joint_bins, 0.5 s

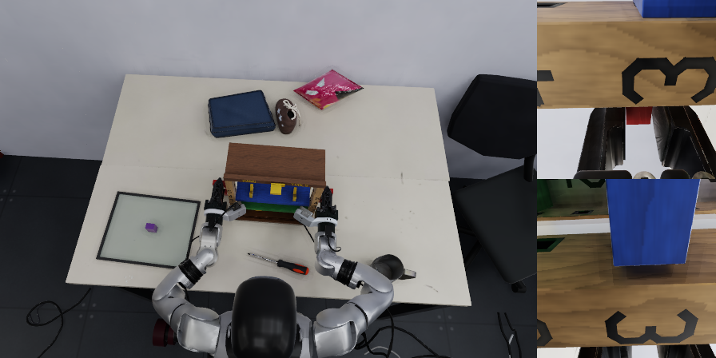R joints -51 -52 61 -22 -12 65 -23, 389 -165 136, 100 -5 0, 0 0 100, 16. L joints -35 44 -35 -14 49 42 -8, 405 147 136, 100 -6 -1, -1 0 -100, 16. Camera -18 10 1096, 42 -1 -91, 3 -100 2

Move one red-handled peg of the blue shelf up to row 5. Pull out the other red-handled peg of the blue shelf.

128 128 128 128 128 128 128 0 133 135 136 130 120 117 133 35
